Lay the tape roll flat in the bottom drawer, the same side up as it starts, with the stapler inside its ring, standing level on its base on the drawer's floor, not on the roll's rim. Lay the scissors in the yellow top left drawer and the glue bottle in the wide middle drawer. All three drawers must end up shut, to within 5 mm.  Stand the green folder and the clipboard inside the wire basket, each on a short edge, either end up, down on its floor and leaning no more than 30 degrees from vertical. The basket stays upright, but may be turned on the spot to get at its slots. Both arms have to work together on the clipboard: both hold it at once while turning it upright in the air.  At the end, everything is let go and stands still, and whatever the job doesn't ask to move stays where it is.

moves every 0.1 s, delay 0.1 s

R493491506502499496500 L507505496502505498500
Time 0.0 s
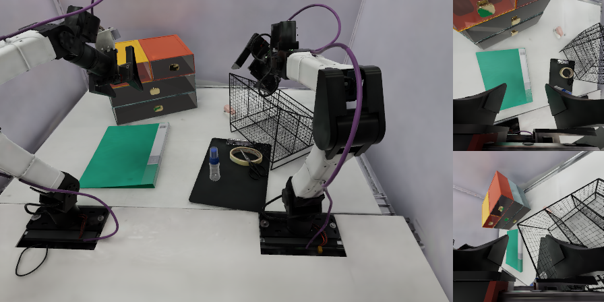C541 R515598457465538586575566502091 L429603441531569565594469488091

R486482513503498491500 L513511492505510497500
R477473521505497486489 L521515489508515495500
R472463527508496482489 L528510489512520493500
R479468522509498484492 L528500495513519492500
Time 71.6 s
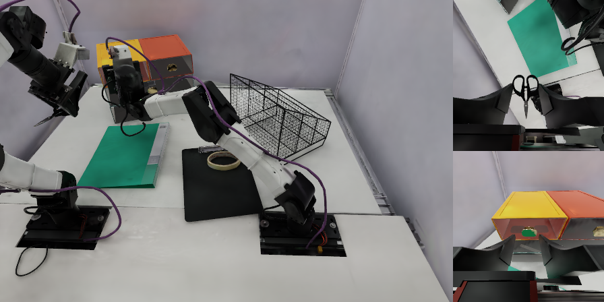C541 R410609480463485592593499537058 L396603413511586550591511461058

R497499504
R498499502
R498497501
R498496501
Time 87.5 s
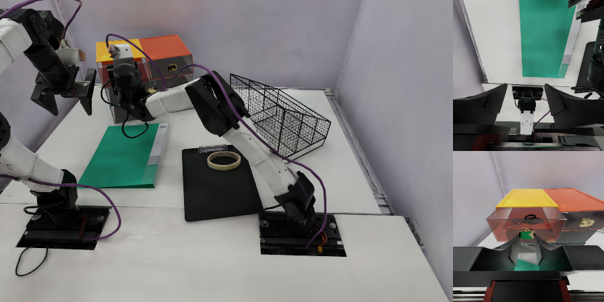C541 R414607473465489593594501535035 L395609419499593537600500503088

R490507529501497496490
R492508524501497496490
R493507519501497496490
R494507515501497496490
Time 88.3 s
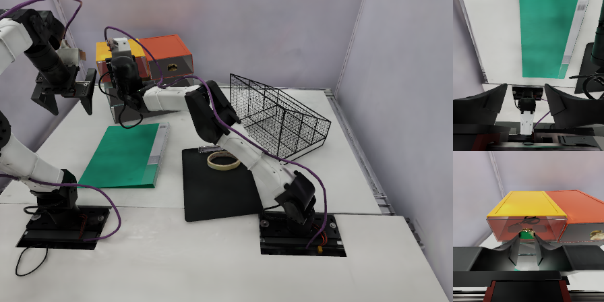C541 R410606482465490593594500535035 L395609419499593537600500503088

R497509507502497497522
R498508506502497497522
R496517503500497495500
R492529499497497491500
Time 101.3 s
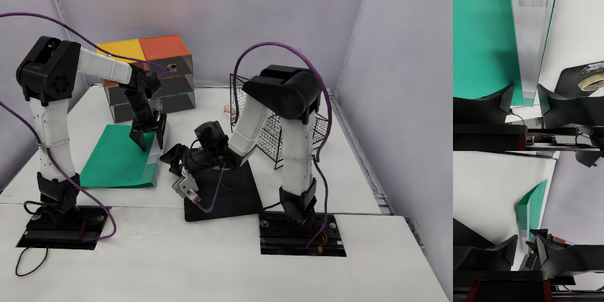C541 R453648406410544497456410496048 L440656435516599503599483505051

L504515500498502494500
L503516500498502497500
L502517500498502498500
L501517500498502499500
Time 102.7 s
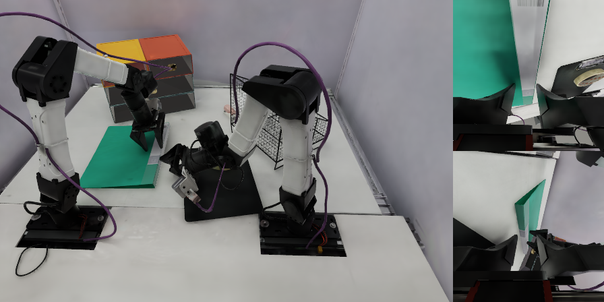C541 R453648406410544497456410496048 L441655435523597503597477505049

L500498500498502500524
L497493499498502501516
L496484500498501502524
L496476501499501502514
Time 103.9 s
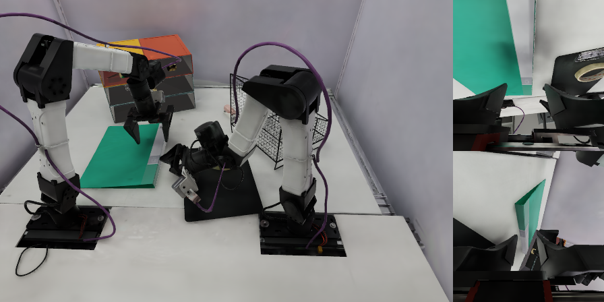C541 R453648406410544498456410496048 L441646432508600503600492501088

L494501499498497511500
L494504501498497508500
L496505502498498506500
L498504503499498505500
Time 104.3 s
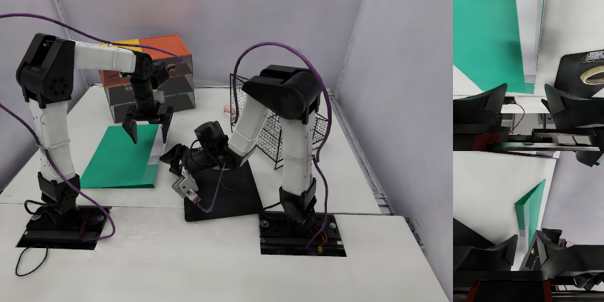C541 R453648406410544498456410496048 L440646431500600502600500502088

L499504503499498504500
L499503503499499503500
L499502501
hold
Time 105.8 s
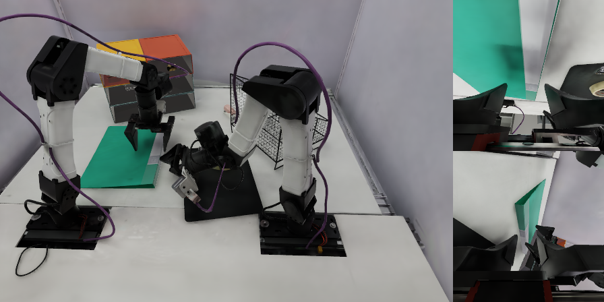C541 R453648406410544498456410496048 L439654431495600499600505503088

L500519500
L499519499500500500490
L499518499500500500490
L499516499500500500493
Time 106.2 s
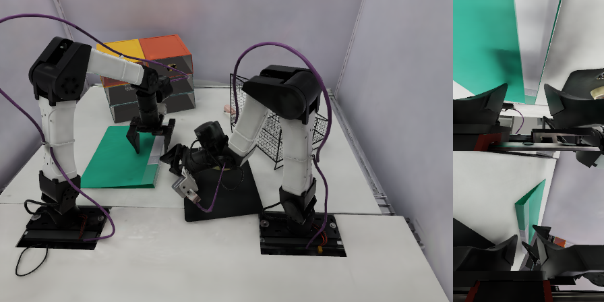C541 R453648406410544498456410496048 L439658432496600500600504503082

L499513498500500498489
L500512498500500496489
L502511498500500492487
L504510499500500487493
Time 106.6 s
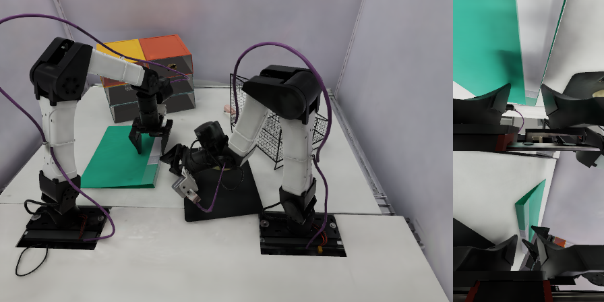C541 R453648406410544498456410496048 L438658432495600501600505503069

L505510498499500485490
L506510498499500483493
L506510498498501482489
L506511498499502482492
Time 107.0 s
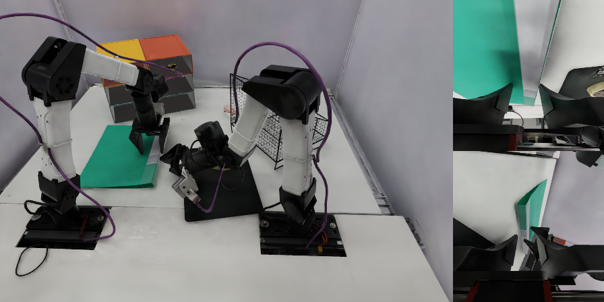C541 R453648406410544498456410496048 L439657432504600502600496505060

L507511498499502483488
L506511499500503484492
L506512499500503487494
L504513499500503491500
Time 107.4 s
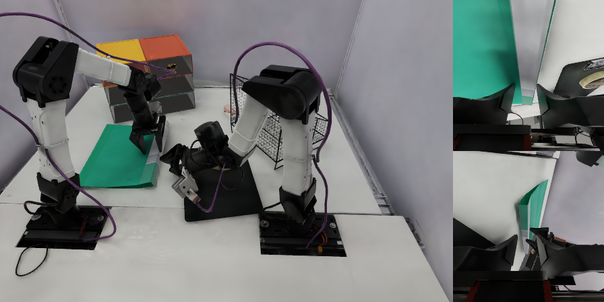C541 R453648406410544498456410496048 L440656432516599501598484506049

L503514499500503494500
L502514499500503495500
L502514499500503496500
L502515499500503496500
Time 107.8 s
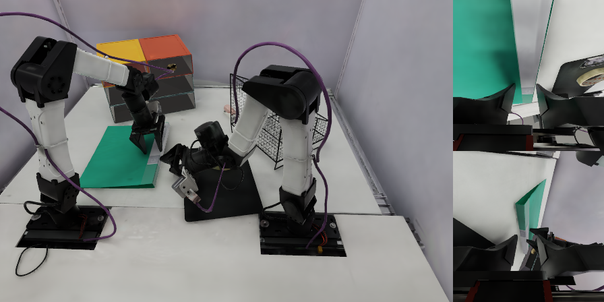C541 R453648406410544498456410496048 L441656432520598501598480506048

L502515499500503496500
L501515499500503496500
L501515499500503496500
L501515499500503496500
L501515499501503496500
L501515499501503496500
L502515499501503496500
L501515499500503496500
L501515499500503496500
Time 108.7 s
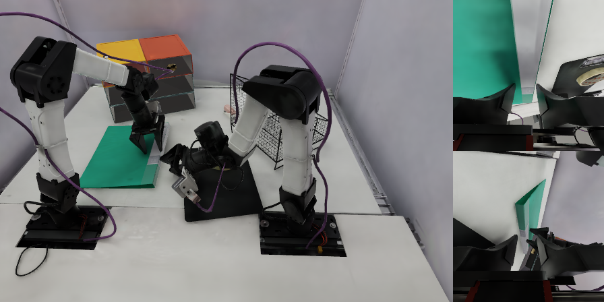C541 R453648406410544498456410496048 L441656432520598501598480506048

L501509499500503496513
L501503499500503497513
L500496498500503497524
L498490498500503499516
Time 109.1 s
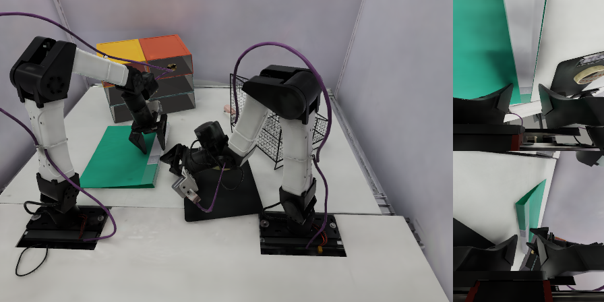C541 R453648406410544498456410496048 L442655432523597501597477506061

L496482498500503499525
L496474499501503499515
L496476504502502503510
L496480508502502507500
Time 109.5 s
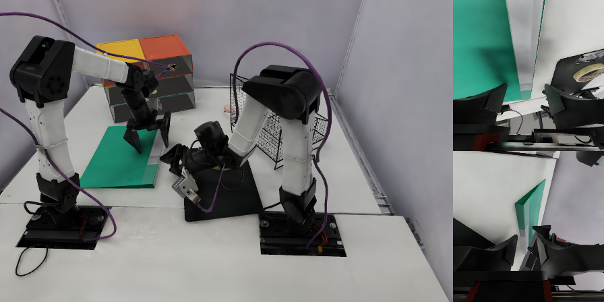C541 R453648406410544498456410496048 L442652431521598499598479506088

L495485512502502511500
L495491511500502513500
L494499506498502513500
L492502502497501512500
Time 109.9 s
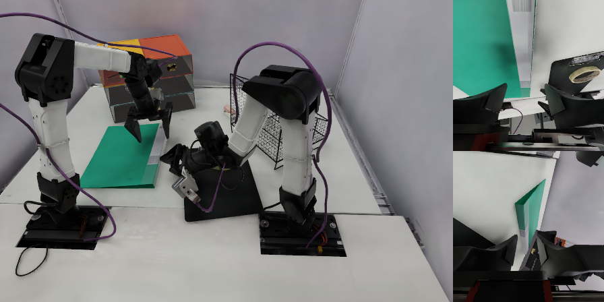C541 R453648406410544498456410496048 L442647437514599503599486504088

L491500501498500511500
L493498504499499511500
L494498506500499511500
L495499505499500509500
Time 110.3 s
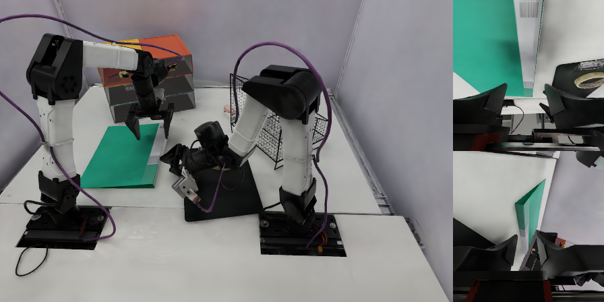C541 R453648406410544498456410496048 L440647439503600501600497503088

L495501501499500506500
L495501498499499503500
L496500497
L498500498
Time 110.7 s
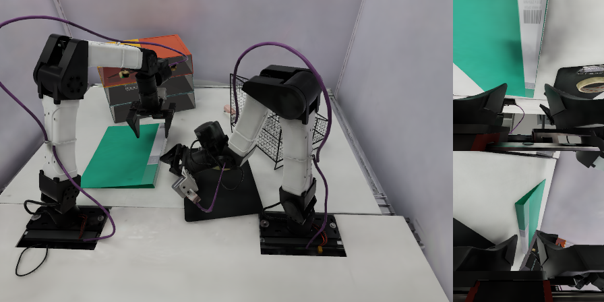C541 R453648406410544498456410496048 L440647440497600501600503503088

L498500498
L498500498
L498500499
L499500499
L499500499
L499500499
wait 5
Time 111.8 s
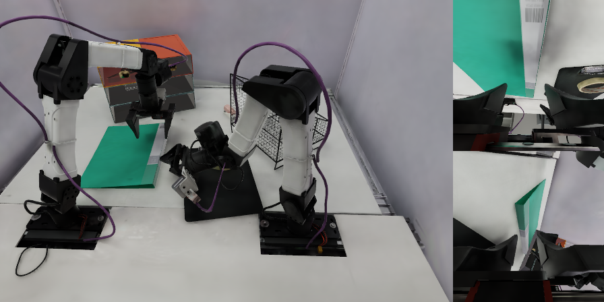C541 R453648406410544498456410496048 L439647439497600501600503504088

hold
L499510500
L499521500500500500500
L499527501
L502527505
L504520509503501499500
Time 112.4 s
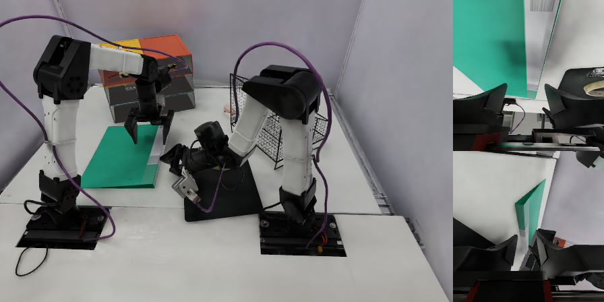C541 R453648406410544498456410496048 L438652436495600497600505504088

L505520510
L504520509
L502522507
L502521505500500500490
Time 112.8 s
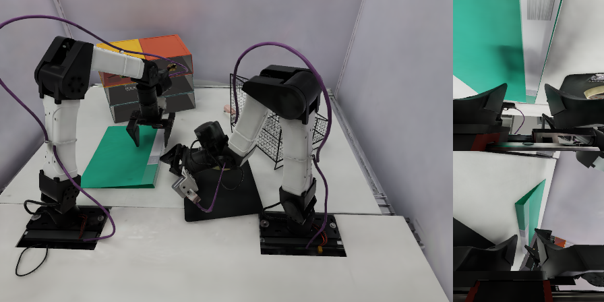C541 R453648406410544498456410496048 L438656438496600500600504504088

L502519506500500500490
L502517506501500500492
L503514505501500497489
L503511504500501495489
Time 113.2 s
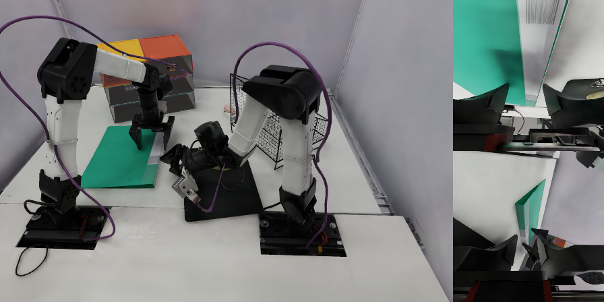C541 R453648406410544498456410496048 L438659438495600499600505504077

L505511504500501491488
L506511504500501489493
L506511504500501486490
L506511504500502485493
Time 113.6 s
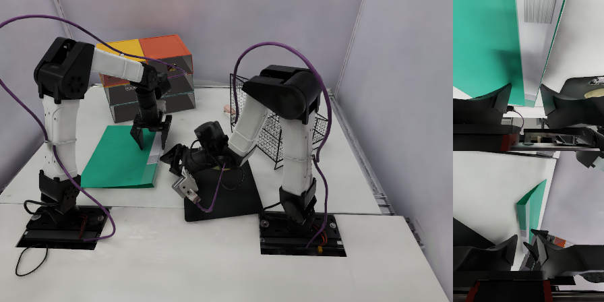C541 R453648406410544498456410496048 L438658438500600500600500505065

L507511504500502484489
L507511504500503485492
L507512504500503485488
L507512505500504486492
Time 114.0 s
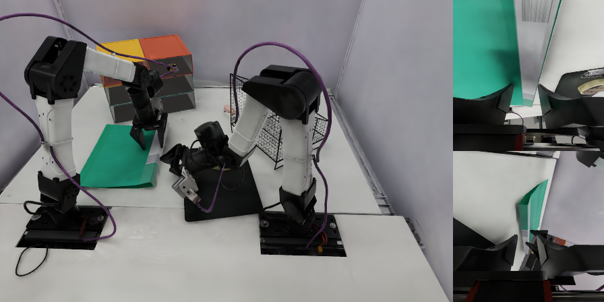C541 R453648406410544498456410496048 L439657438512599501599488507055

L507513505501504489494
L505514504501505493500
L505514505501505495500
L504515505501505496500
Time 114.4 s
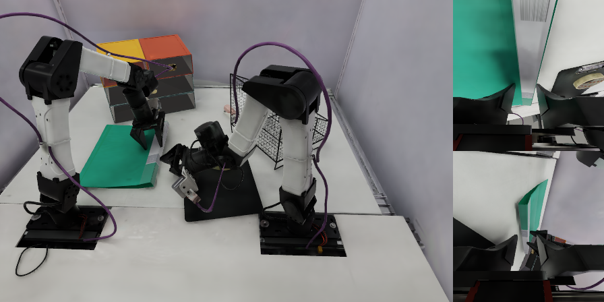C541 R453648406410544497456410496048 L440656438520598500598480507048

L503515505501504497500
L503515505501504498500
L503516505501504498500
L503516505501504498500
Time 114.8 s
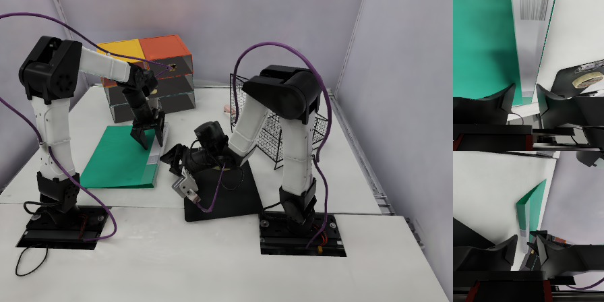C541 R453648406410544497456410496048 L440656437521598500597479507048

L503516505501504498500
L503516505501504498500
L503516505501504498500
L503516505501504498500
L503516505501504498500
L503510505501504498513
L503504505501504498513
L502497504501504498524
L499491504501504500516
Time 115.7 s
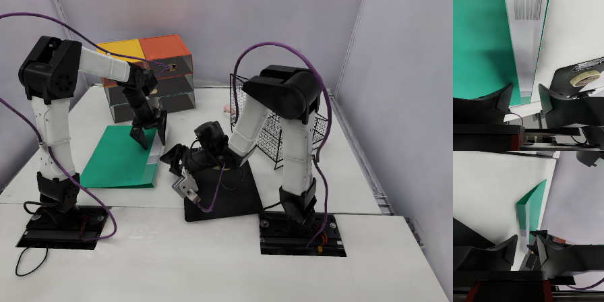C541 R453648406410544497456410496048 L441655438524597500597476507061

L499483504501504500524
L499475505502504500515
L500475500502503503510
L500479494503503507500
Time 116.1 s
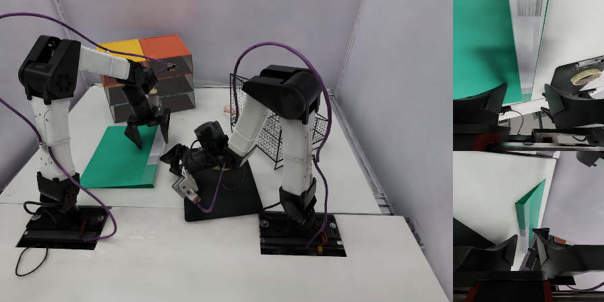C541 R453648406410544497456410496048 L440653437522598499597479506088

L499484487503503511500
L501487486502503512500
L501490487502501512500
L500492491502500510500
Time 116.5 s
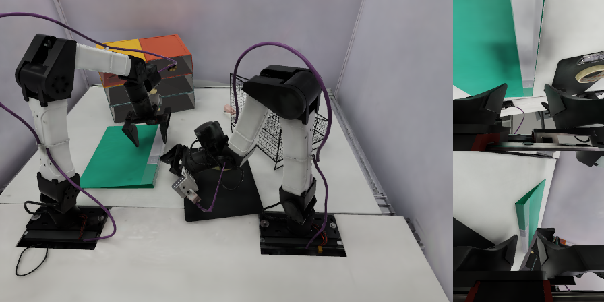C541 R453648406410544497456410496048 L440649433512599498599488503088

L499491495503499508500
L500491496503499507500
L501491495503500506500
L502491495502500506500
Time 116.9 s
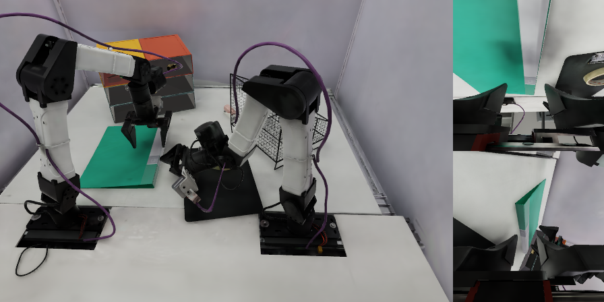C541 R453648406410544497456410496048 L439649429502600498600498504088

L502492495502500506500
L502492498502500504500
L503492501503500502500
L503493504
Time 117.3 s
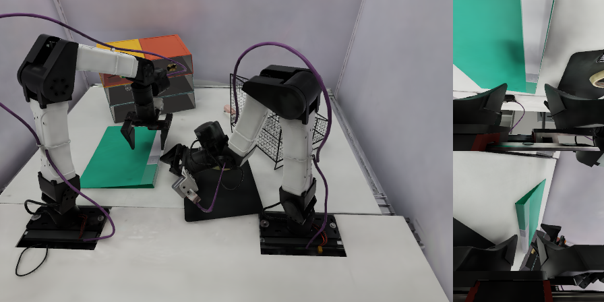C541 R453648406410544497456410496048 L438649427496600497600504503088

L504493505503500499500
L505493504503500499500
L505493504503501499500
L505493504503501499500
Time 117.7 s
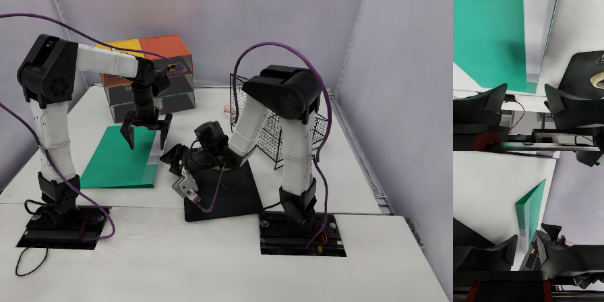C541 R453648406410544497456410496048 L438649427495600498600505504088

L504495504
L502497503
hold
hold
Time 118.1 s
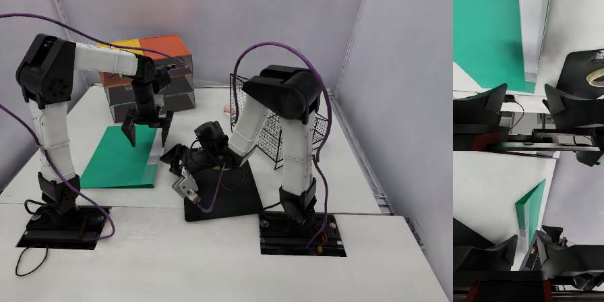C541 R453648406410544497456410496048 L439647428496600501600504503088

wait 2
L499512500
L499523500
L498530500
L497535499
L498529501
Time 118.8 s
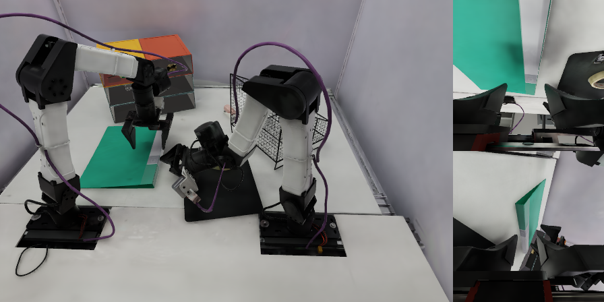C541 R453648406410544497456410496048 L439650427496600501600504503088

L499528502
L498527501
L497527499
L496527498497500501490
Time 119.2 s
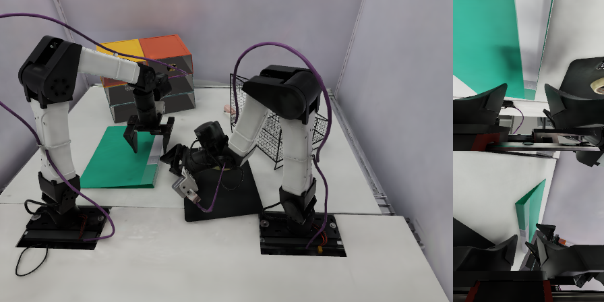C541 R453648406410544497456410496048 L439654428497600502600503503088

L497525499497500501490
L497523499497500501493
L498519498498500499489
L497517497497500497489
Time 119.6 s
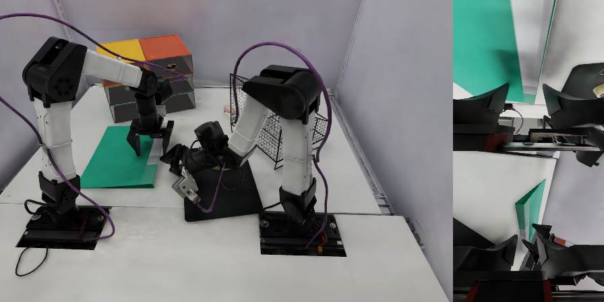C541 R453648406410544497456410496048 L439658428497600502600503503077

L498514496497500493487
L501512496498500490494
L503512496498500486492
L504512496497501485494
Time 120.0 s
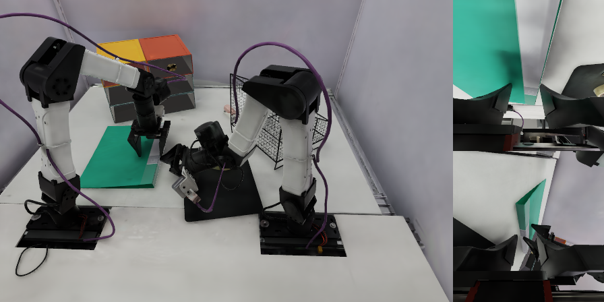C541 R453648406410544497456410496048 L439658428499600503600501504064

L505512496497502484490
L505512496497502484493
L506512496497503484489
L505513496498503485492
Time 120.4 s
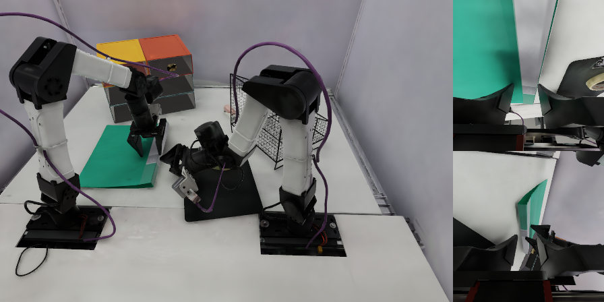C541 R453648406410544497456410496048 L439656428511599503599489506054

L505514496498503488494
L503515496498503492500
L503515496498503495500
L502516496498503496500
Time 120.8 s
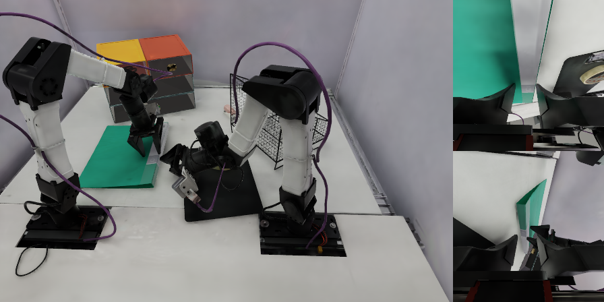C541 R453648406410544497456410496048 L440656428519598503598480506048

L502516496498503496500
L501516496498503497500
L501516496498503497500
L501516496498503497500
L501516496498503497500
L501516497498503497500
L501516496498503497500
L501516496498503497500
L501516496498503497500
L501510496498503497514
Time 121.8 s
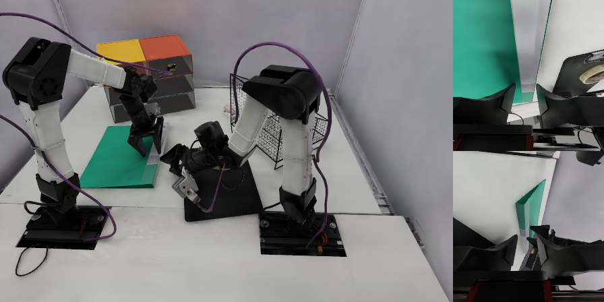C541 R453648406410544497456410496048 L440656428520598503598480506048

L501504496498503497514
L500497496498503497524
L498492496497503499515
L497483497498503499524
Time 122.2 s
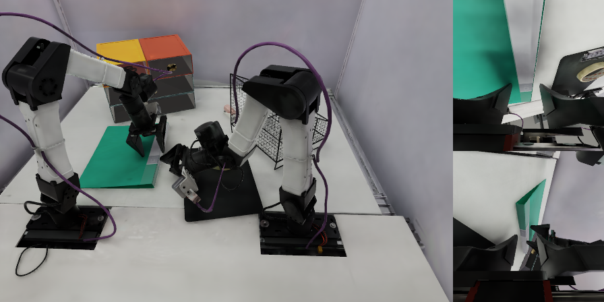C541 R453648406410544497456410496048 L441655428522597502597477505069

L498476498499502499514
L497479507500502503510
L496485515500502507500
L494493522499502512500
